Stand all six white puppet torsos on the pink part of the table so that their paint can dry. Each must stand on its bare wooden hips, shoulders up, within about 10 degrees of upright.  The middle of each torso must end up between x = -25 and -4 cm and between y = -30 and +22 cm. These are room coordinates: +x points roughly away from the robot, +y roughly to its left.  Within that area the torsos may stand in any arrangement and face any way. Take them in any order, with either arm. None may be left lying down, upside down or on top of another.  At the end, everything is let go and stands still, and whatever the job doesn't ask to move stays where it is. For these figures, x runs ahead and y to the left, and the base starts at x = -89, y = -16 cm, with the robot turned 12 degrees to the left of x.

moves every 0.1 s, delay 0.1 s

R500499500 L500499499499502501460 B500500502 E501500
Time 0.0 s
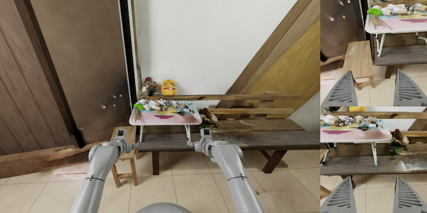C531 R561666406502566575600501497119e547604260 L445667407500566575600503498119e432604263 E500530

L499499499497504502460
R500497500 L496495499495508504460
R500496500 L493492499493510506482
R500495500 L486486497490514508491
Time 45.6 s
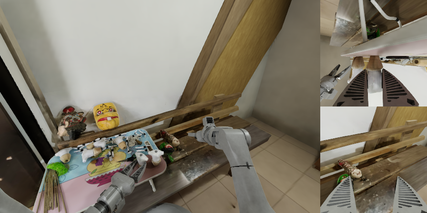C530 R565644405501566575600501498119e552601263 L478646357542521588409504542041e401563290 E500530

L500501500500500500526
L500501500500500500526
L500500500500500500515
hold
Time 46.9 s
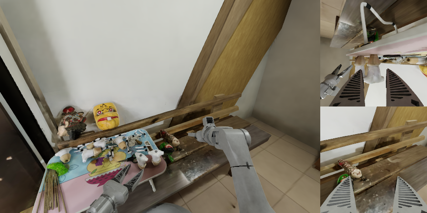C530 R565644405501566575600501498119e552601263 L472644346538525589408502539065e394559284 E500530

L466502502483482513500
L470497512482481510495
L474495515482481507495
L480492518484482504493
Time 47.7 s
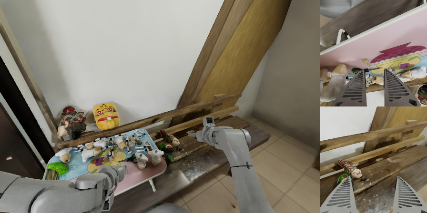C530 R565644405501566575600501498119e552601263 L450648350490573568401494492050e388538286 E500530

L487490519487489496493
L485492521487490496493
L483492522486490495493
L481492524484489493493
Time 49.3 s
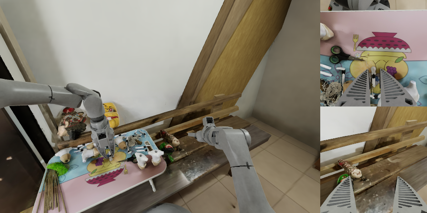C530 R565644406501566575600501498119e552601264 L432647368500600500410500456028e403515306 E500530

L500498502
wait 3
L500502501
L500504501
L499506501499499500500
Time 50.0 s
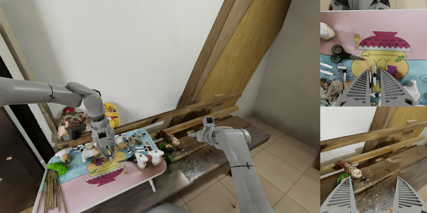C530 R565644406501566575600501498119e552601264 L433647369500600501410500456028e403514306 E500530

L498506501
L500506499
L501506499
L500507499
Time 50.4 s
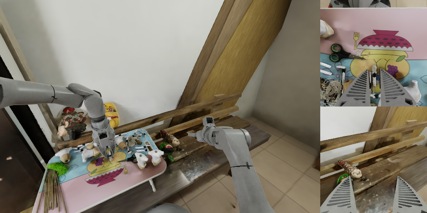C530 R565644406501566575600501498119e552601264 L432649369500600500411500455028e404515307 E500530

L500507499
L499507499
L499507499
L499507499
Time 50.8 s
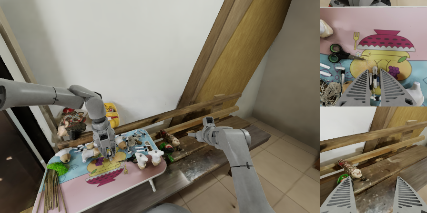C530 R565644406501566575600501498119e552601264 L433651369500600500411500455028e405516308 E500530

L498507499
L498507499
L498507499e504500503
L498506500e504500503
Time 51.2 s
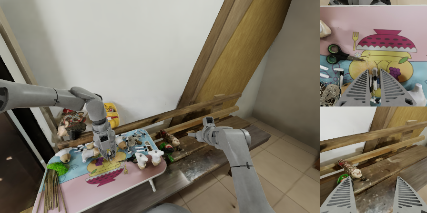C530 R565644406501566575600501498119e552601264 L432653368500600499411500455028e405517308 E500530

L500503503
L501502502
L500504501
L499505501
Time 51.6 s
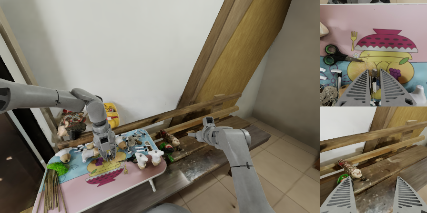C530 R565644406501566575600501498119e552601264 L432655369500600499411500455028e406517309 E500530

L499505501
L499505501
L499505501
L499504500500500501495
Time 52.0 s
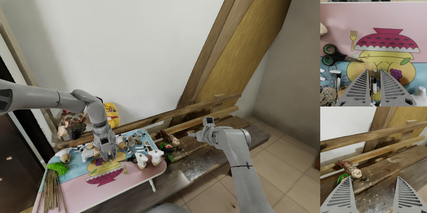C530 R565644406501566575600501498119e552601264 L432656369500600499411500455028e407518309 E500530

L499503500500500501495
L499502500500500500494
L499501500500500500494
L499501500500500500494
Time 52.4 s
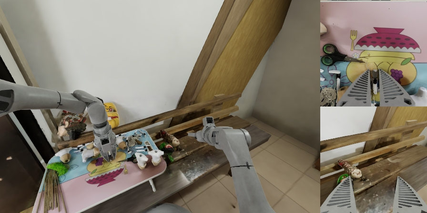C530 R565644406501566575600501498119e552601264 L433657369500600500411500454018e407518310 E500530

L499501500500501500494
hold
hold
hold
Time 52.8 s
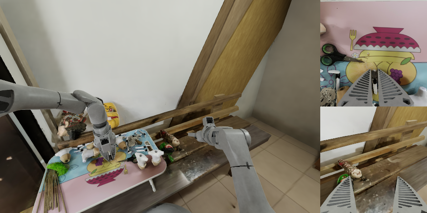C530 R565644406501566575600501498119e552601264 L432657369500600500411500455014e407518310 E500530

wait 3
L498499499500502500500
L497499498500504500500
L493498496500509500500
L489498495500513500500
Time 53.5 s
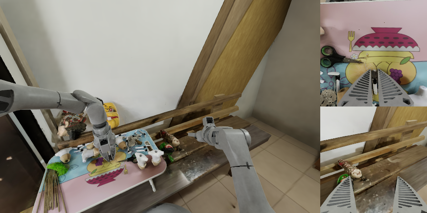C530 R565644406501566575600501498119e552601264 L432657368500600500408500460014e407518310 E500530

L487498495500516500500
L486498494500517500500
L489499495500514500500
L491500496500510500500
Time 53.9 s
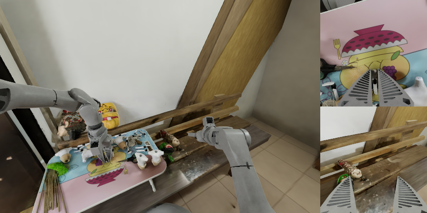C530 R565644406501566575600501498119e552601264 L427657366500600500402500482014e406518309 E500530

L495499498500505500518
L496499499500501501518
L499499500500500500511
hold
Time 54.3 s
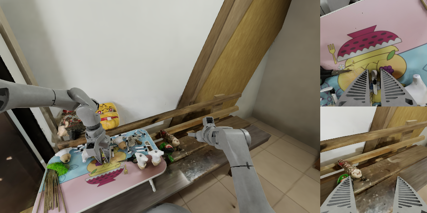C530 R565644406501566575600501498119e552601264 L426657365500600500401500488030e406517309 E500530

hold
L498499501
L498499501
hold
hold
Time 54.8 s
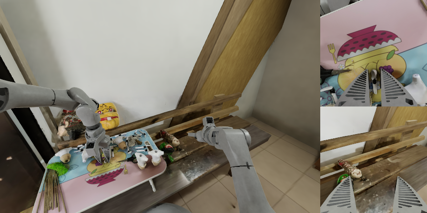C530 R565644406501566575600501498119e552601264 L425657365500600500401500488031e406517309 E500530

hold
L500495500
L500489500
L502479502500498500500
L503473504501496499500
L509471521502489498500
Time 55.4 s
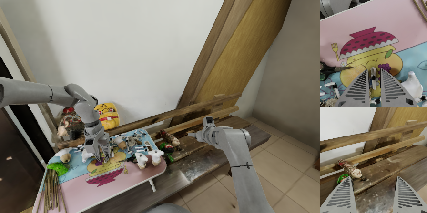C530 R565644406501566575600501498119e552601264 L425650366500600500401500486031e406514308 E500530

L513472537503482498500
L516476551505476498522
L520480554505472498522
L520489548503475498511
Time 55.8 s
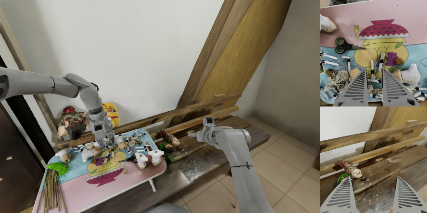C530 R565644406501566575600501498119e552601264 L431639384503600506411505454051e411512311 E500530

L520498541501479499500
L516509528500486500500
L514517518500492500500
L509516507499496500500
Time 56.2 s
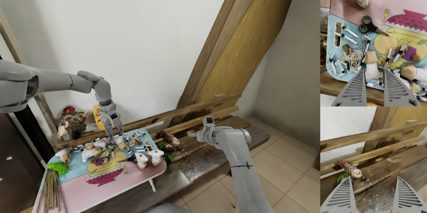C530 R565644406501566575600501498119e552601264 L437640396503600508423507437052e420515317 E500530

L506513502
L504507500
L504503499
L504501499
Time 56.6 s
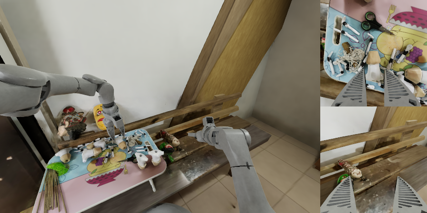C530 R565644406501566575600501498119e552601264 L437644398502600508424506435052e425519319 E500530

L504501499
L504501499
L504501499
L502501499
hold
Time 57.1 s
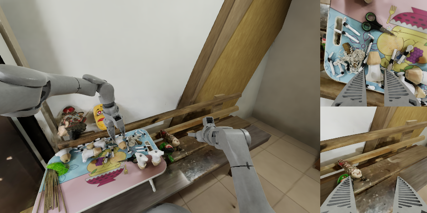C530 R565644406501566575600501498119e552601264 L438644398502600507424506435052e425519319 E500530

hold
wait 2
L500502501500499501500
L501504501
L502505500500498502500
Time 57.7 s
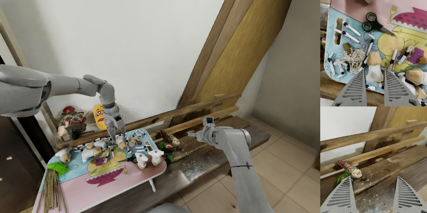C530 R565644406501566575600501498119e552601264 L439644398502600508424506435052e425519319 E500530

L500504500
L500505499
L499506499
L498506500
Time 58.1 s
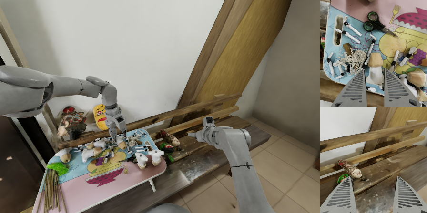C530 R565644406501566575600501498119e552601264 L440646398501600508425506434052e426520320 E500530

L497505500
L497506500
L497506500e508503503
L497506500e508503503
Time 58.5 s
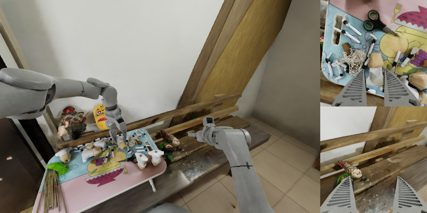C530 R565644406501566575600501498119e552601264 L439649398501600507426505433052e427521320 E500530

L500501503
L500503502
L500505500
L499505500
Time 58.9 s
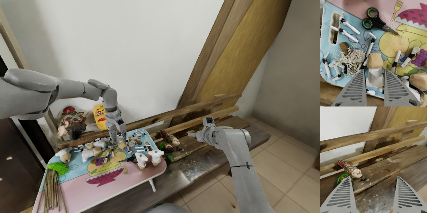C530 R565644406501566575600501498119e552601264 L439650398500600508426505433052e429522321 E500530

L499505500
L499505500
L499505501
L498505501
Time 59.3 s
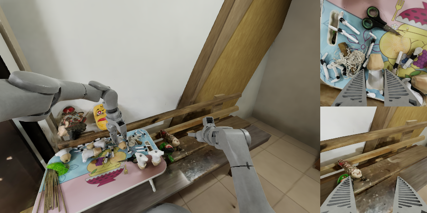C530 R565644406501566575600501498119e552601264 L440652398501600508426506433052e430524321 E500530

L498506500
L498505500
L498505500
L499505501
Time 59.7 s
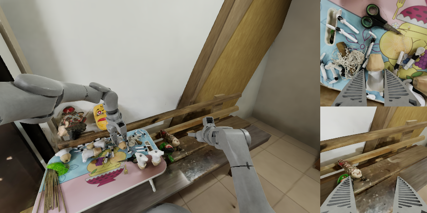C530 R565644406501566575600501498119e552601264 L439654398501600508426506433052e431525321 E500530

L499505500
L499503500500501501495
L498502500500500501495
L498501500500500501493
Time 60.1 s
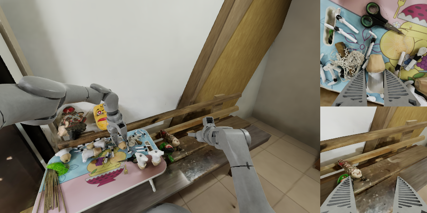C530 R565644406501566575600501498119e552601264 L440656398501600508426505433048e432527322 E500530

L498500500500500501493
L498500500500500500493
L498500500500501500493
L498500500500501501495
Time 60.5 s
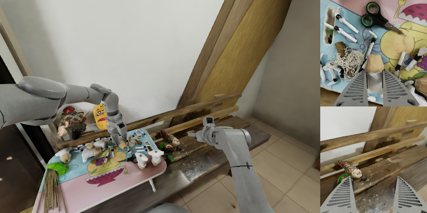C530 R565644406501566575600501498119e552601264 L440656398500600508426505433043e432527322 E500530

L498500500500500501495
L499500500500500500507
hold
hold
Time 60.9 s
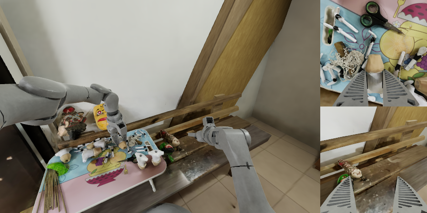C530 R565644406501566575600501498119e552601264 L439656398500600508426505433043e432527322 E500530

hold
hold
L499494500
L500489500
L500478500
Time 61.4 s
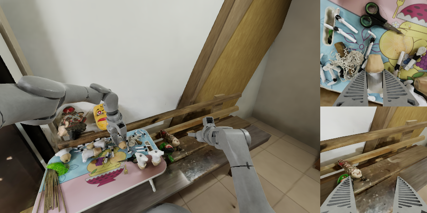C530 R565644406501566575600501498119e552601264 L439654398500600507425505434043e430525321 E500530

L500469500501501499500
L503468496505506490500
L505472490508510483500
L505478478510513479500
